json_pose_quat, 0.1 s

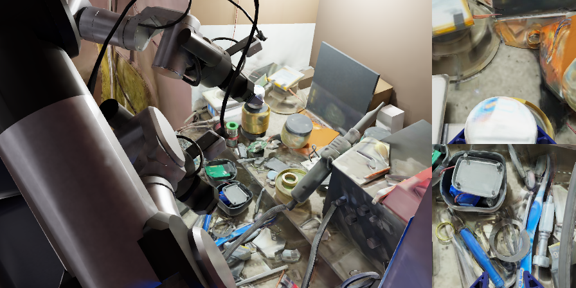R 260 -125 120, 55 16 -82, 28 -96 0, 26. L 513 99 142, 74 -2 -67, -3 -100 -1, 39. Camera -5 -621 779, 37 65 -67, 87 -49 0
{"right": {"position": [0.260, -0.125, 0.120], "rotation": [0.043, -0.944, -0.132, -0.298], "gripper": 0.026}, "left": {"position": [0.513, 0.099, 0.142], "rotation": [0.003, 0.914, -0.014, 0.407], "gripper": 0.039}}

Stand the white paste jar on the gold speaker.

{"left": {"position": [0.511, 0.097, 0.139], "rotation": [0.004, 0.913, -0.015, 0.407], "gripper": 0.056}}
